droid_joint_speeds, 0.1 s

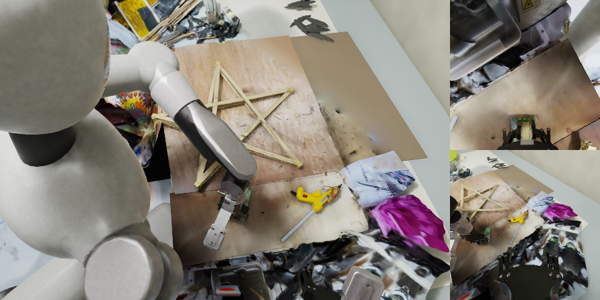R joints -71 31 82 -127 49 35 55, 252 -425 283, 74 31 -60, 39 -92 0, 69. L joints -73 -11 105 -76 4 26 -73, 258 -146 30, -6 -2 -100, -44 90 1, 22. Camera 51 -349 911, 33 38 -87, 75 -66 0

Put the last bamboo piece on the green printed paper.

[0.00, 0.00, 0.00, 0.00, 0.00, 0.00, 0.00, 0.00, -0.37, 0.38, 0.12, -0.29, -0.39, 0.04, 0.24, 0.48]
